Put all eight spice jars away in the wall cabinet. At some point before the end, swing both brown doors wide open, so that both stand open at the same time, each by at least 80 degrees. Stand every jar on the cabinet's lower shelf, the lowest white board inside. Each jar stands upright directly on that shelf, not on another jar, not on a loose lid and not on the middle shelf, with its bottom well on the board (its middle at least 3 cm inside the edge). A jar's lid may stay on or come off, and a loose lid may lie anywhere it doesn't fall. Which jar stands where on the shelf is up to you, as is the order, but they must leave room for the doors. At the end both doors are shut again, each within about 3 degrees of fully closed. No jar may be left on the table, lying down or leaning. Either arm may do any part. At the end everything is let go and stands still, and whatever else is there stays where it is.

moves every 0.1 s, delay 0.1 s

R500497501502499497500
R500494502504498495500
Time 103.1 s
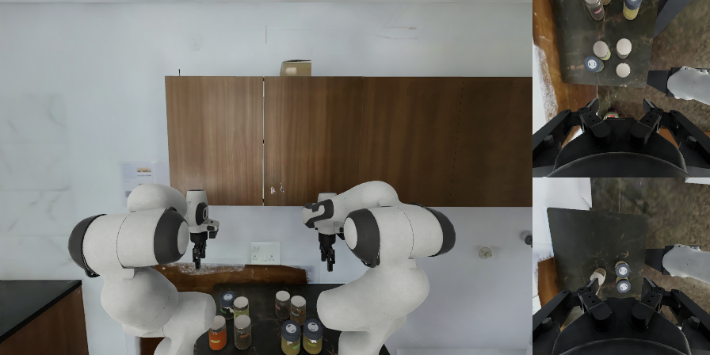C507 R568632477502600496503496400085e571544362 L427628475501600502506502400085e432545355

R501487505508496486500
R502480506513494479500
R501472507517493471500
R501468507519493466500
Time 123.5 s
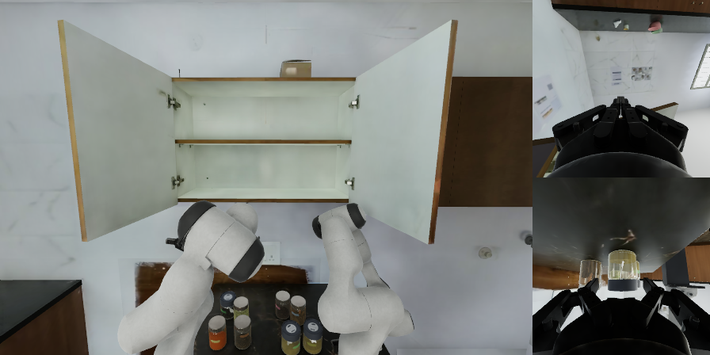C507 R572707467413542525475505403085e574574465 L396600467401494487513496401002e472552369

R499496501 L522544510504505456540
R499497500 L524544510504506456540
R499498499 L525543510504506456540
R499499498 L527542510504507457540
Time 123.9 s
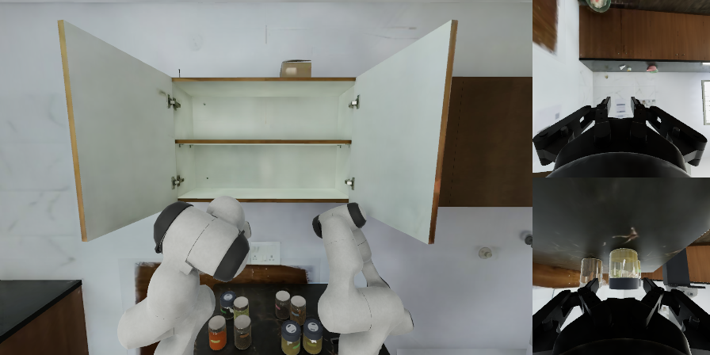C507 R572706468413541525475506403085e574573464 L401613470408537491508496400053e462549363

R499500498 L528542509504507457532
L529543508504508457519
L530544506504508457507
L530544505503507457500
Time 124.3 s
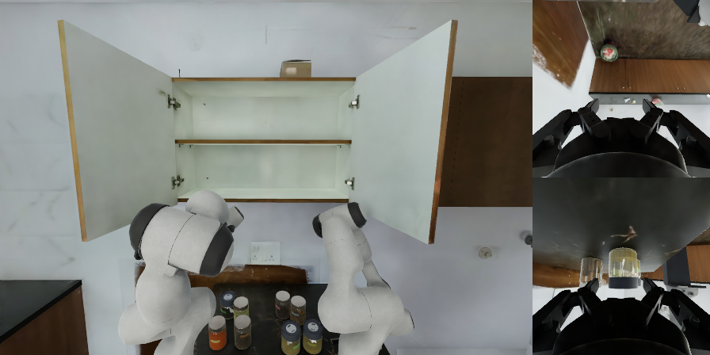C507 R572706467413542526474505404085e574573464 L408626473432573497501498400085e453547359

L532543505503507458500
L533542506502506458500
L535541507502505457500
L537542508501505457500
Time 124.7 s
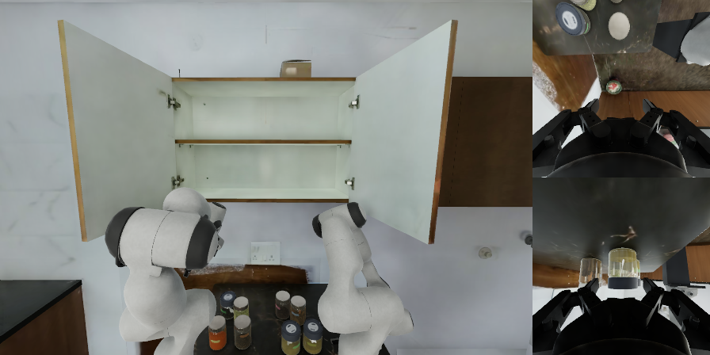C507 R572706467413542525474505403085e574573464 L417641473473596501497500400085e443544359

L535539510500504459500
L532536511500503462500
L526527511500502471500
L520519511501501479500
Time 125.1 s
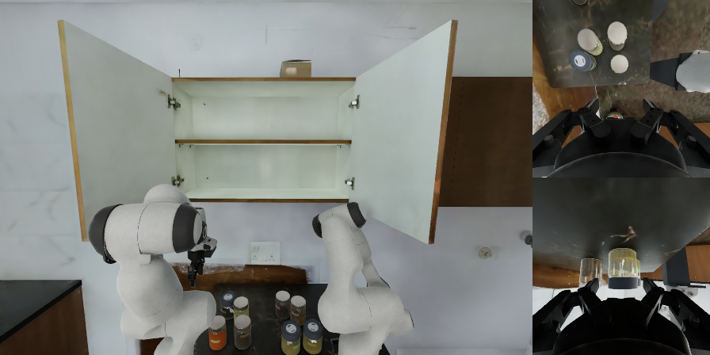C507 R572706467413542525474505403085e574573464 L423650474506600499495500400085e435542364

L514509510502501487500
L511502510503501493500
L509497510503501495500
L508495510504501496500
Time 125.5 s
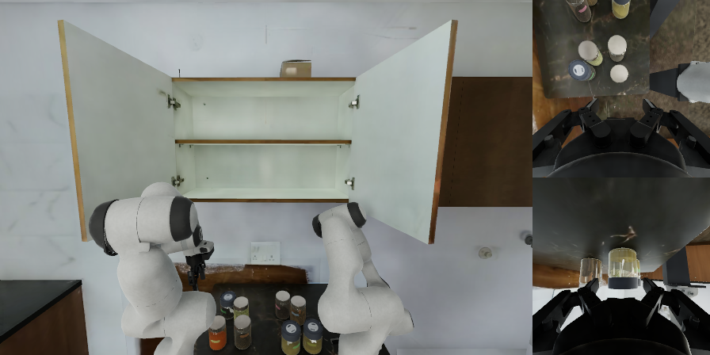C507 R572706467413542525474505403085e574573464 L425654474514599498496498400085e432540368

L508494510504502497500
L507494509504502497500
L506495508503501497500
L503496505
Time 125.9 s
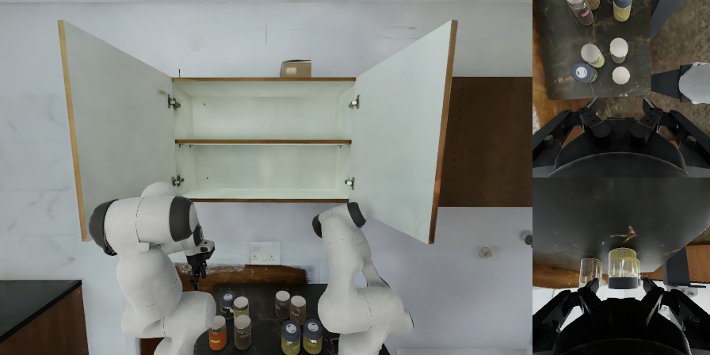C507 R572706467413542525474505403085e574573464 L427653476516599500495501400085e431540368

L501498503
hold
hold
hold
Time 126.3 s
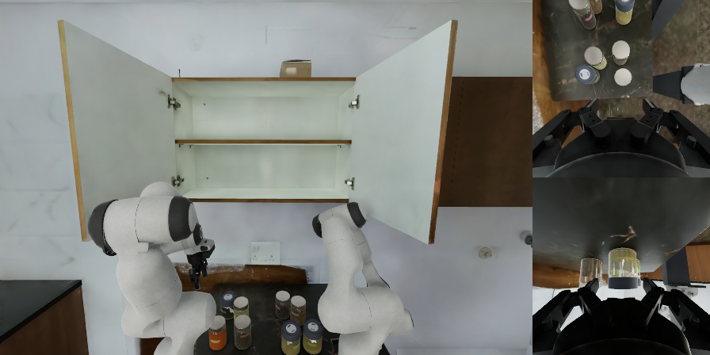C507 R572706467413542525474505403085e574573464 L427653476517599501495502400085e431540368

hold
R496505501 L502502499501500499500
R491510501 L503503498502501498500
R479520504 L506506497506501493500
R468529506 L508509495508501488500
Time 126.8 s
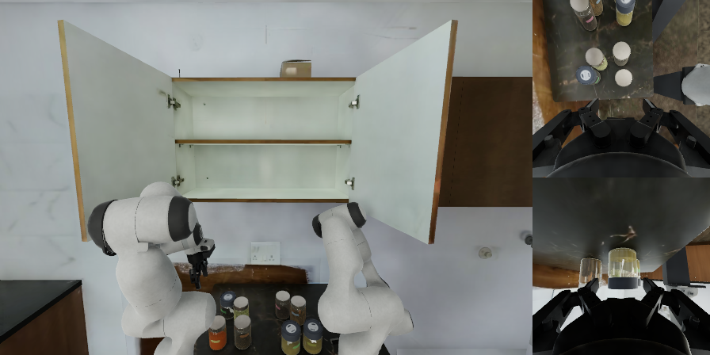C507 R569707469413542526474505404085e573574464 L428653477521598504494505400085e429540368

R458533506 L509512492511501482500
R453534504 L510512490513501478500
R456531501 L510510490513501475500
R460527499e482518510 L511507490512501473500
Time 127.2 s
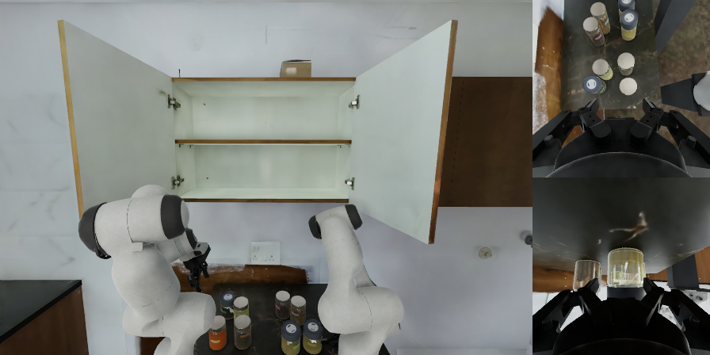C507 R556713472412541525474505403085e569575466 L430657477543589514496518402085e423540368

R468522499e487514508 L513507493510501472500
R475517499 L514508496509501471500
R483513499 L519515498505502471500
R487511499 L522523500501502472500
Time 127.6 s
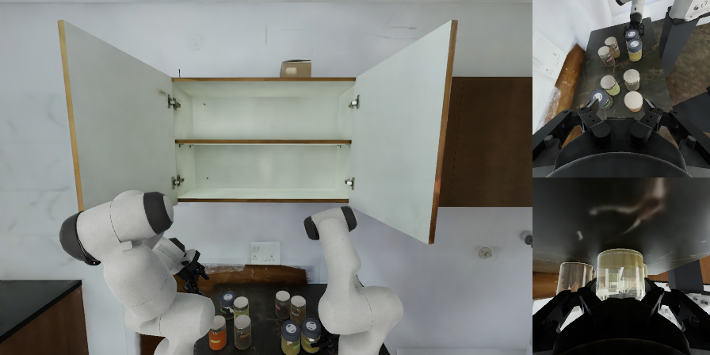C507 R549716473412541524475504403085e566577466 L433658476565572524503529404085e416541372

R492509498 L522533502496502476500
R494509497 L520539505493501480500e520489613
R496508496 L512545505490500485500
R496508496 L505548503489500488500
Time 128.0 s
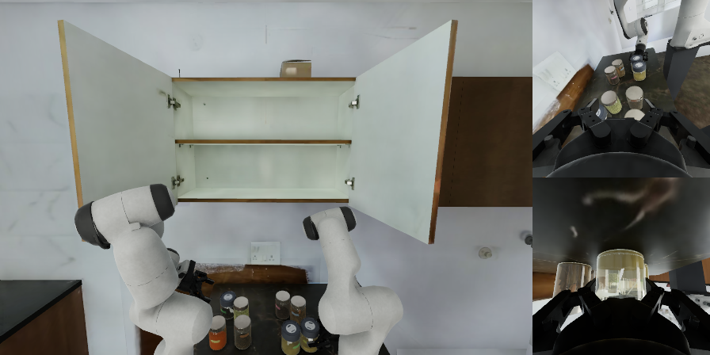C507 R548716474412541525475505403085e565577466 L441667477582551526514525404085e416540395

R497506496500501500466 L493550497489498490500
R497504496500501500466 L484548493489496490500
R498493497500501500468 L471548487490494491500
R500483499500502499470 L461547482491491490500
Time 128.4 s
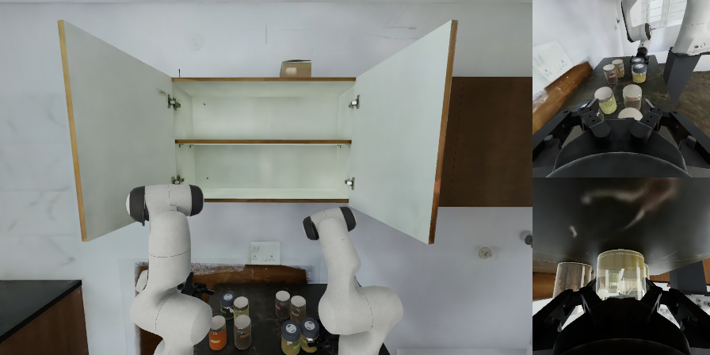C507 R547716474412541525475505403081e565576465 L438678475585546525520516403085e423543420

R507461508499507500470 L457546481492490491500
R514441518499511500470 L459546481493490491500
R518422531498516500490 L471544485494493493500
R519410539498518501490 L483542490496495493500
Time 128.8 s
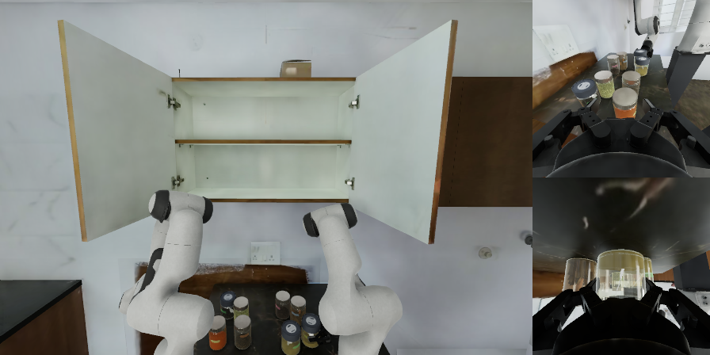C507 R553705480417544533464502407081e566564455 L423693469584544533532509406085e423557443

R506405536499514502490 L495536495497498494500
R493404529500509503490 L503531498498499494500
R474403519500501504490 L507523500498500494500
R461402512500496504490 L509517501499500495500
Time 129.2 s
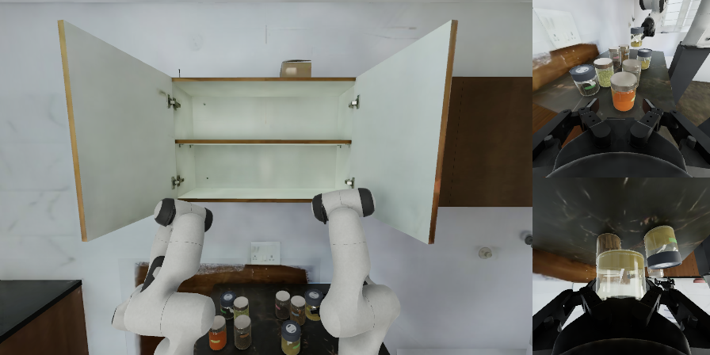C507 R554684491420545541455500411081e572547432 L422702468584544533534507406085e421565453

R452402506501492503490 L508509501499500495500
R448401502502490503490 L507503501500499495500
R448402498503491502490 L505499501500499495500
R450404495503492501490e528507398 L505497501500499495500
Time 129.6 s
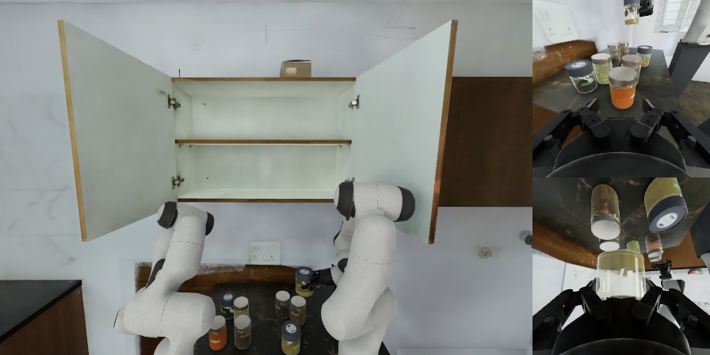C507 R540656496417544534462498408081e581538401 L423705469584544532533506406085e421569456

R455406493502495501490e521514407 L505497500500499495500
R459408491502497500490 L505497500500499495500
R468409489 L504498499500499496500
R473408489502501499490 L503499499499499497500
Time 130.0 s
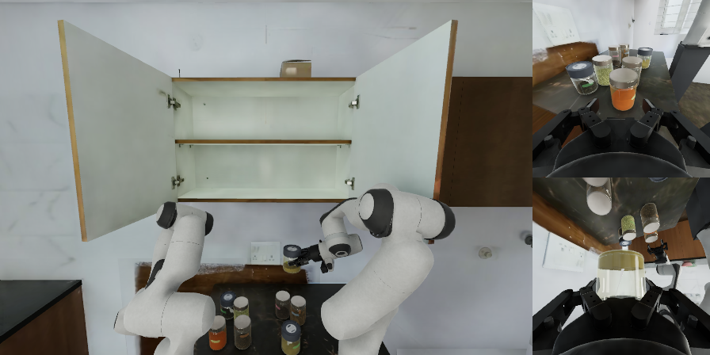C507 R526628496415542531465498406081e588542376 L424704469585541534534506406085e420569456

R480405489502503499490
R484404489502504499490
R489404488501504498490
R493405487501505498490
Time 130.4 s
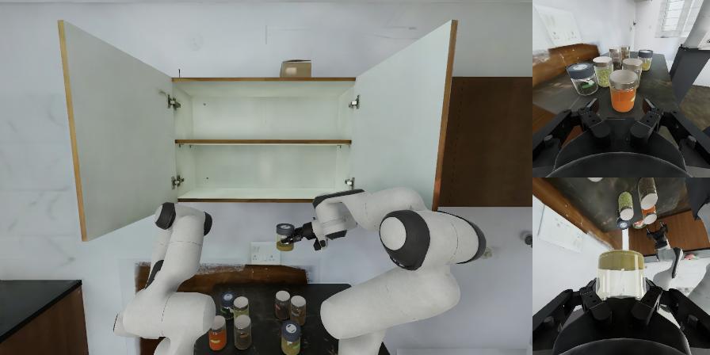C507 R519598494416541535461499408081e590549359 L424704469585540534535505406085e419570456

R498406489501506498490
R500407489500506498490
R506410495499508497490
R511413501499509497490
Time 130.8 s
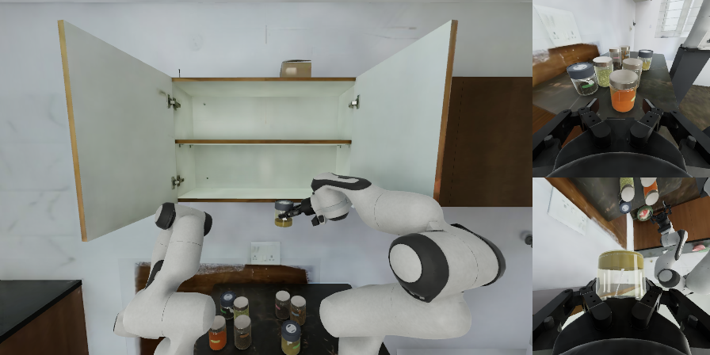C507 R518568491419540543453500412081e587554349 L424704469585540534535505406085e419570456

R518426515498513497490
R523440526498515497490
R528460547497519496490
R531474566497523496490
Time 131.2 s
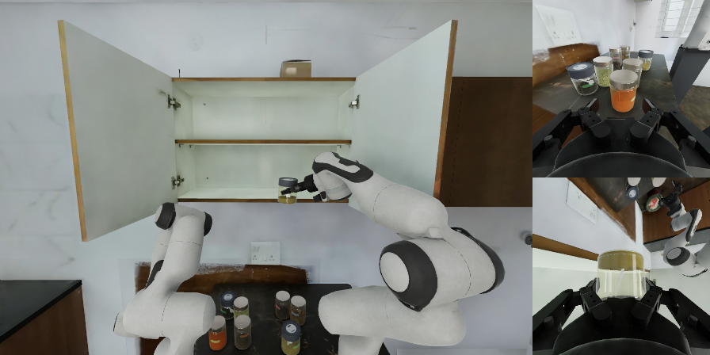C507 R524545494426538556440500420081e581554347 L424704469585540534535504407085e419570456

R526490586496524495490
R519500598496523495490
R499507604496517496490
R484510606496513496490
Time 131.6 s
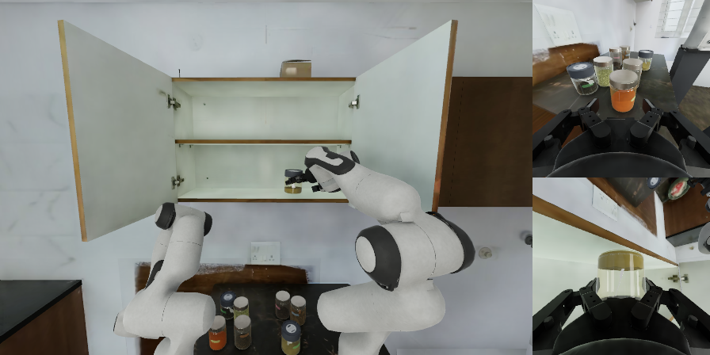C507 R531541515442539572422500437081e572547358 L424704469585540534535504407085e419570456

R468510602496507497490
R459508597497503498490
R461506584498501498490
R466505574
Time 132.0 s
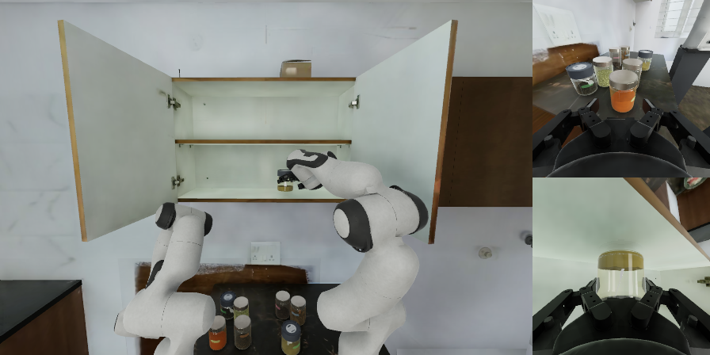C507 R518544541447541574418499443081e567539381 L424704469585540533535504406085e419570456

R475505560
R481506549
R487509538
R490511531
